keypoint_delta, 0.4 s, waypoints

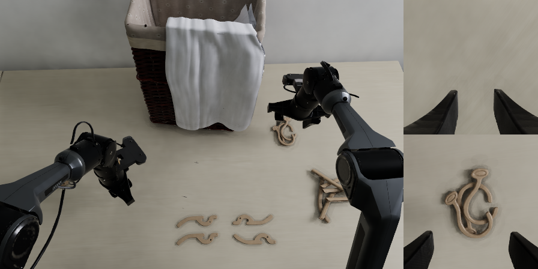R 266 769 461, -1 100 7, 100 1 -10, 70. L -207 790 273, 2 100 -1, 61 -2 -79, 33. Camera 855, 1 88 48, 100 -1 0

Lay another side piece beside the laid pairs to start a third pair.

R500500500500501500500500500 L350499588497502501492499509
